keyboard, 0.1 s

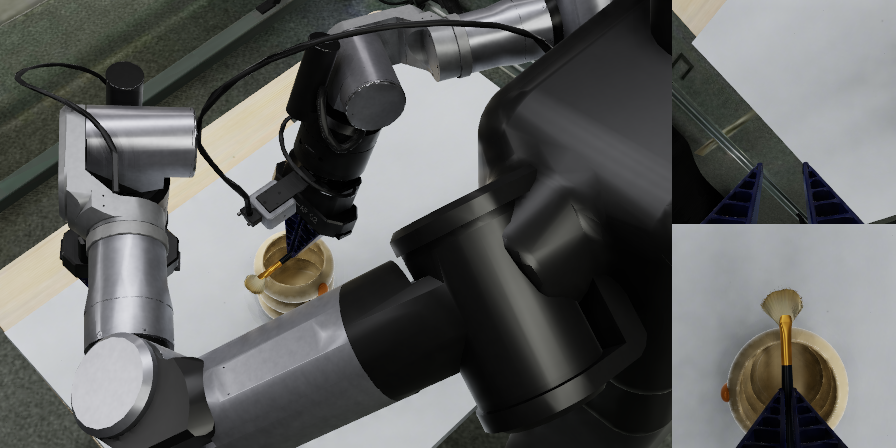R -54 1077 638, -33 90 -30, -68 0 74, 7. L -244 995 527, -19 98 0, 98 19 7, 31. Camera 1203, 0 85 53, 100 0 0

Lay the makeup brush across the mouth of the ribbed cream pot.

R> d1 r1 x7
